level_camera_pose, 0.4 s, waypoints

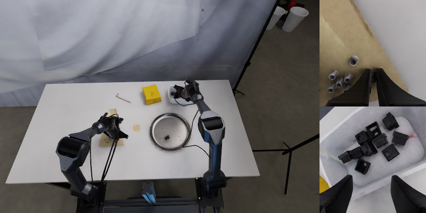R 147 922 667, -9 88 47, 81 34 -48, 47. L -264 1003 406, 1 100 3, 96 0 -27, 7. Camera 1026, 0 85 53, 100 0 0
R537731417491588547581534452047 L434751351501600503596500473007

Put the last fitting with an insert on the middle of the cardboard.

R530733403491593536592522467047 L434749351501600502597499474022
